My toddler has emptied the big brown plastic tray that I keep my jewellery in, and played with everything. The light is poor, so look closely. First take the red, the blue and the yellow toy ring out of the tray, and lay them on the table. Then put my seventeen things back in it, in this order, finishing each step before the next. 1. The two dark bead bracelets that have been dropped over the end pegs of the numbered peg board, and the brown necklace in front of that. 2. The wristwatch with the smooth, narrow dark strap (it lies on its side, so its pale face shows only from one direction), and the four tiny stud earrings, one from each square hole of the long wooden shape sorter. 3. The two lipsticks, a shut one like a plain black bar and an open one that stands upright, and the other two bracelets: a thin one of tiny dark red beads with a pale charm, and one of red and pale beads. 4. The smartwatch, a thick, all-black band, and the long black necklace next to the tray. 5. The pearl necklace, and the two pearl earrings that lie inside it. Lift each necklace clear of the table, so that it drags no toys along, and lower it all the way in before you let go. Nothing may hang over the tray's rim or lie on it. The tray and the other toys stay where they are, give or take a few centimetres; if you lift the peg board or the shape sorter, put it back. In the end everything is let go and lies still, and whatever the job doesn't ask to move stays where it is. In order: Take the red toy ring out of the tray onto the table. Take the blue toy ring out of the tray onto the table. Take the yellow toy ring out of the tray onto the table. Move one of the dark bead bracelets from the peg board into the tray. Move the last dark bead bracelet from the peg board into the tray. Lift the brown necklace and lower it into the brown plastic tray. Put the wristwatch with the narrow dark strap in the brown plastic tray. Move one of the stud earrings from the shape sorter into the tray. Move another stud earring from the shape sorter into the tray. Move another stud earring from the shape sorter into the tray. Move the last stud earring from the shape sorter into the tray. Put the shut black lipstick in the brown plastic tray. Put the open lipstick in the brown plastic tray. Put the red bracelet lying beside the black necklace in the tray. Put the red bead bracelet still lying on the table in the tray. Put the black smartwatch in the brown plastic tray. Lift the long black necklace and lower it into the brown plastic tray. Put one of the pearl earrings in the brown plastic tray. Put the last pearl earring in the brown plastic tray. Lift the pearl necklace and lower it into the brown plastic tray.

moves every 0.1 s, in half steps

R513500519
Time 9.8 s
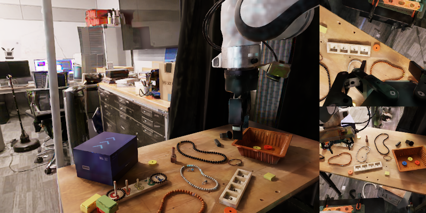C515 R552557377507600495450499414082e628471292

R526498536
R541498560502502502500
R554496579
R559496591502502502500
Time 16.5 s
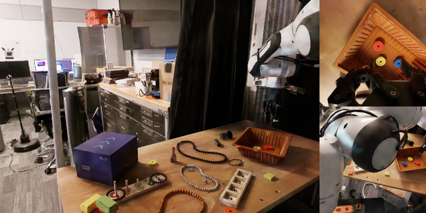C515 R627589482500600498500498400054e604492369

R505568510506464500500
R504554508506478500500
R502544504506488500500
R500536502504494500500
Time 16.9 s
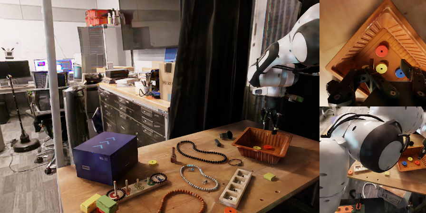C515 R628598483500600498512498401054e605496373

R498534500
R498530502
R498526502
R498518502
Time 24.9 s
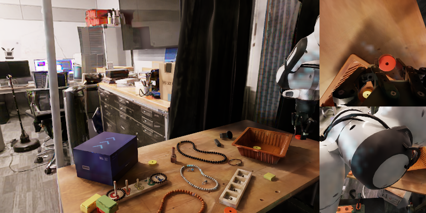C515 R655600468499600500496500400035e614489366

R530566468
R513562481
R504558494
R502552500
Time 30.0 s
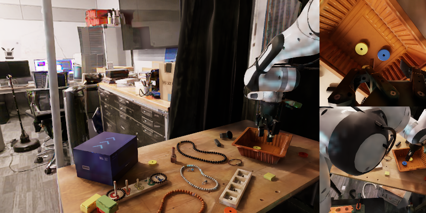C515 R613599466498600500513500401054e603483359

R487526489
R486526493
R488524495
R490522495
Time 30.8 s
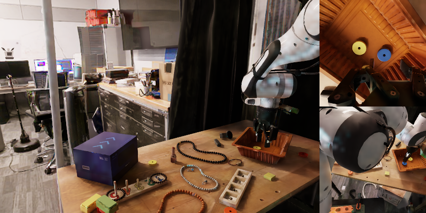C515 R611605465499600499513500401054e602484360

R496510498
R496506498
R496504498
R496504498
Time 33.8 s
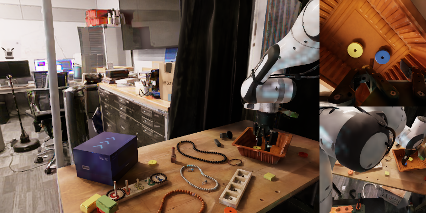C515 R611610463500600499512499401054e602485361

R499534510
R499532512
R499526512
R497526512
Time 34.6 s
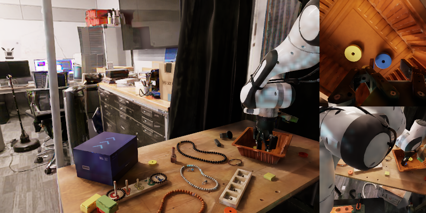C515 R611614463501600499512499401054e601486363

R497524512
R497522512
R495520512
R495516512
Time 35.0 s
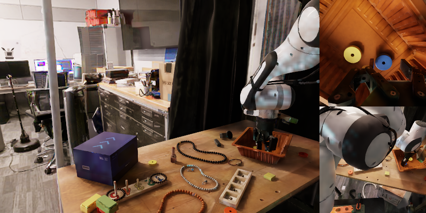C515 R612615463501600499512499401054e601487364

R495514512
R495514512
R495514512
R497512510502498502460
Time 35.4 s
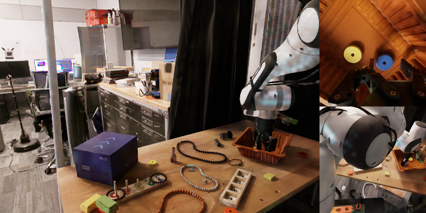C515 R611616464501600500512500401052e601487364

R499508510500498502460
R500504508500498500460
R500500508500500500460
R500498506500500500464
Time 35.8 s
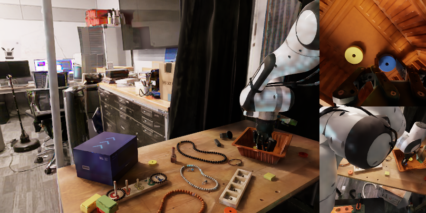C515 R611617465500600500512500401036e601488365

R500498502500500500464
R500498500500500500464
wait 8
R500474498
R500448498
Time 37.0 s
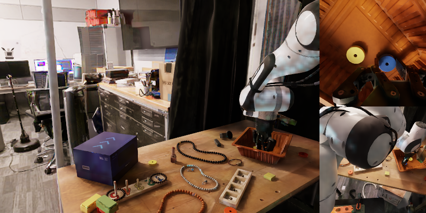C515 R611617465500600500512500401036e601488364

R504412494
R509384486
R528384470498502498490
R543398452498506498490
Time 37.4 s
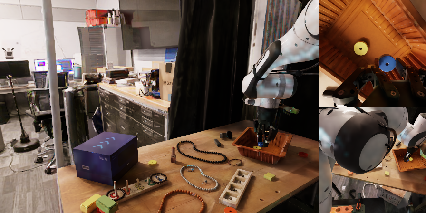C515 R612603466498600501512501401036e603483359

R558432435496512496490
R569462420496514496490
R573486410496516496490
R573496406496516496490
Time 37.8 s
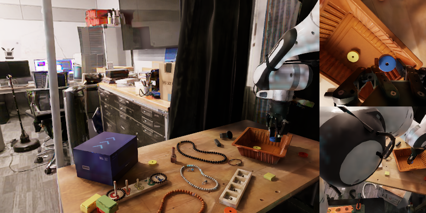C515 R622596458499600500507500400036e606478352

R573498408498516496490
R571498412500516496490
R567510418502516496490
R564524421504518496490
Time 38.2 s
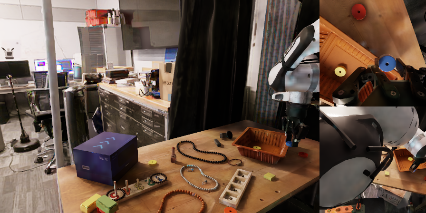C515 R633597447499600498500498400036e610475347

R550548435504512496490
R535564448502508496490
R518556465
R509554480
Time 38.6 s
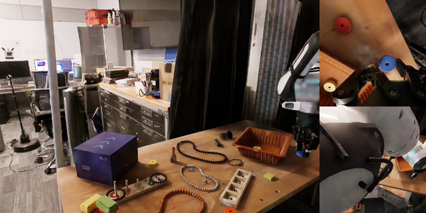C515 R639605440499600499495498400036e611475346

R504550492
R502548498
R502544500
R502534500
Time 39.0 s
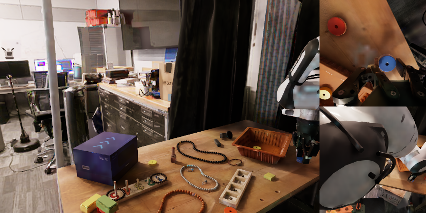C515 R639611439500600498495498400036e610476349

R502528500
R502524500
R502524500
R500524500
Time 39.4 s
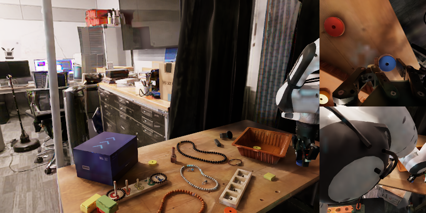C515 R639614440500600498495498400036e610477351

R500524500
R500524500
R502518498
R502512498
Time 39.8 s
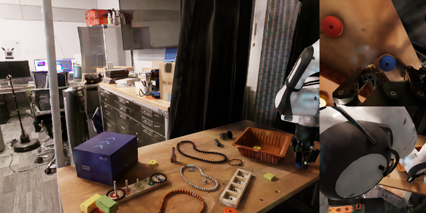C515 R639617440500600498495498400036e610478352

R502508498504500500519
R502504500504500500519
R500504500502500500519
R500504498502500498512
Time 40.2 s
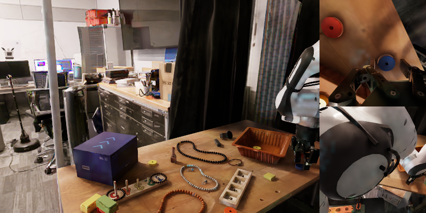C515 R639617440500600499495499400053e610479353

hold
hold
hold
hold
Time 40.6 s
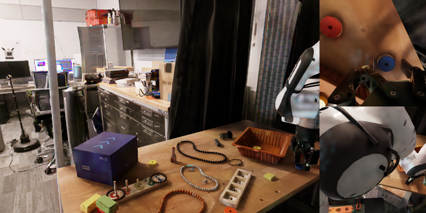C515 R639618439500600500495500400055e610478352

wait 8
R500472500
R500446500
R498410502
R494384502
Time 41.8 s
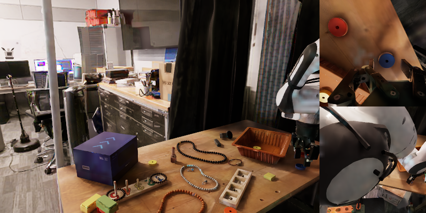C515 R639611441501600501496501400055e611476349

R483384517
R474396533
R463430552
R456462566
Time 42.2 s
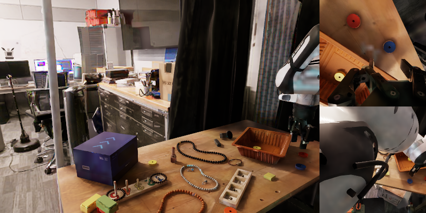C515 R635596446500600503495503400055e611473343

R452488577494502500500
R451504585492502500500
R451514591492502500500
R448516597492502502500
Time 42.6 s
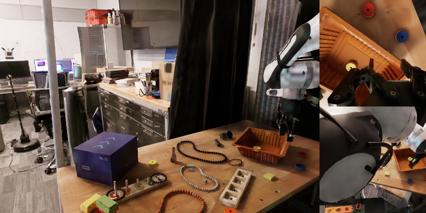C515 R628593456501600502496503400055e608476348

R446516599494502502500
R446514599494502502500
R446518599494502502500
R447520593494502502500
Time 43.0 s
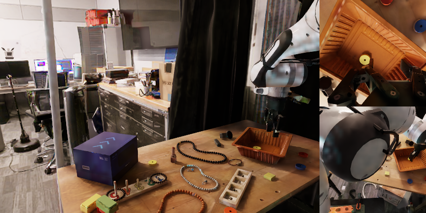C515 R621594469501600502496502400055e605482357

R460522574494502502500
R467534560494502504500
R473540549494502504500
R476542543494502504500
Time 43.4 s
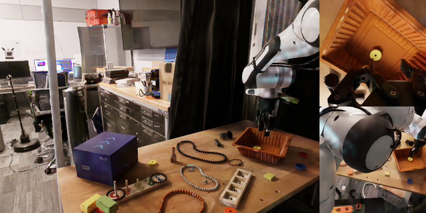C515 R616597477502600502496502400055e603487364

R478540537496502504500
R480532529496502504500
R485530521496502504500
R487528515496504504500
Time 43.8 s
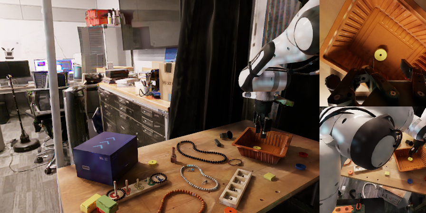C515 R615600480502600502496502400055e602491368

R489530511496504504500
R489532511496502504500
R489532511
R489532511
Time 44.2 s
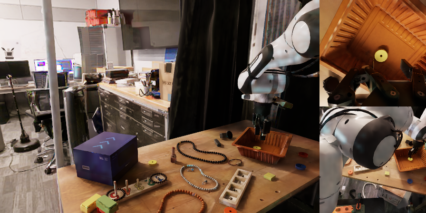C515 R615603480502600500496500400055e602492369

R489526511
R491522512
R491516514
R491514514
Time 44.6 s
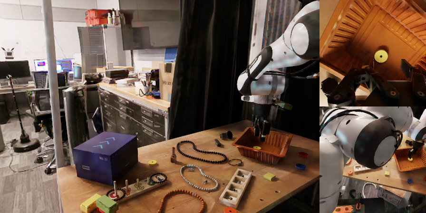C515 R614604480502600500496500400055e602493370

R491514514
R493514512
R495514510
R498510506
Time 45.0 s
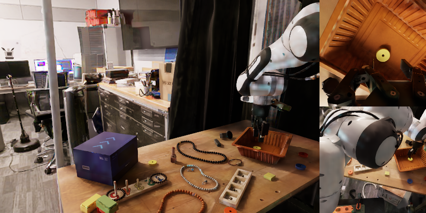C515 R613606481501600500495500400055e602494371

R500504504
hold
R500496498
R498496496
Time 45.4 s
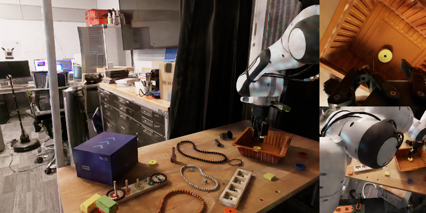C515 R613606482501600500495500400055e602495371

R498498494
R498498494
R500498494
R500498496
R500496496
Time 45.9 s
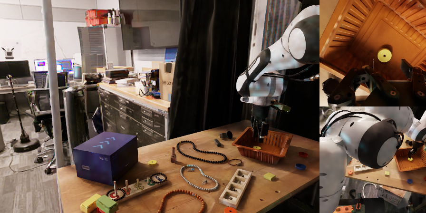C515 R613606482500600500495500400055e602495371

R500496496
R500496498
R500496498
R500496498
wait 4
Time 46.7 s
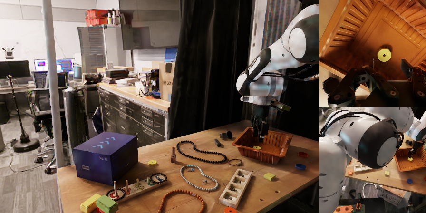C515 R613606482500600500495500400055e602495371

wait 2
R500518498
R500532498
R500532498
R500540502
R502542506
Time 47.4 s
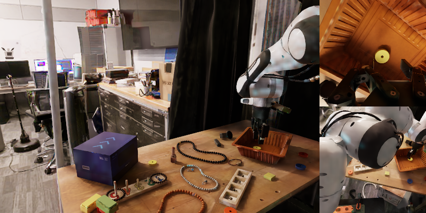C515 R613608480500600498495498400055e602495372

R501536510
R501536512
R501534512
R501528512
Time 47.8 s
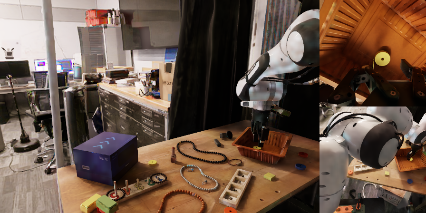C515 R613612480500600498495498400055e602497373

R501528512
R501526512
R501526512
R501528512
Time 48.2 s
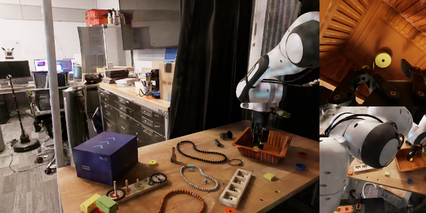C515 R613614480500600498495498400055e602497373

R501526512
R501526510
R499522510
R499520510
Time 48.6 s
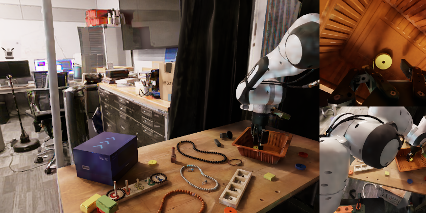C515 R613615480500600498495498400055e602498374

R499518512
R501516512
R501516512
R501514512
R501514512506500500460
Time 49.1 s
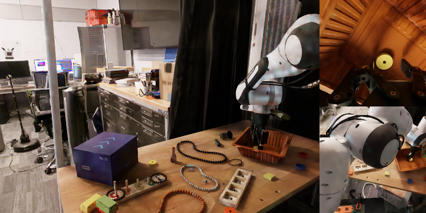C515 R613616481500600498495498400053e602498374

R502514508504500500460
R502510504502500500460
R500504502500500500460
R500500500500500500465
